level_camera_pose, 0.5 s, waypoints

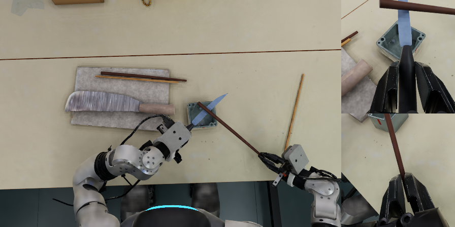R 256 790 21, -66 57 50, 61 1 79, 6. L 41 759 88, 59 62 52, 65 2 -76, 20. Camera 850, 0 98 18, 100 0 0
R564697255434557550561501579006 L510690272559562552565502424020

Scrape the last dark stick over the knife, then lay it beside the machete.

R572695250435558549561501579003 L510690272559561552565502424000
